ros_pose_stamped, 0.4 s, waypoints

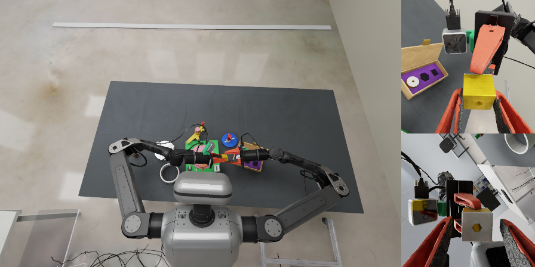R 307 -119 322, -5 98 -21, -64 -19 -74, 49. L 301 -94 318, 7 -96 -27, -71 -24 67, 29. Camera 78 5 1225, 37 1 -93, 3 -100 0
right_pose: {position: {x: 0.3068, y: -0.1190, z: 0.3218}, orientation: {x: -0.736, y: 0.251, z: 0.233, w: 0.584}}
right_gripper: {position: 0.0491}
left_pose: {position: {x: 0.3009, y: -0.0940, z: 0.3183}, orientation: {x: 0.746, y: -0.286, z: 0.257, w: 0.545}}
left_gripper: {position: 0.0290}

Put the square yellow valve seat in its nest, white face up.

right_pose: {position: {x: 0.3060, y: -0.1159, z: 0.3213}, orientation: {x: -0.735, y: 0.249, z: 0.231, w: 0.587}}
right_gripper: {position: 0.0430}
left_pose: {position: {x: 0.3006, y: -0.0941, z: 0.3182}, orientation: {x: 0.746, y: -0.285, z: 0.256, w: 0.545}}
left_gripper: {position: 0.0224}
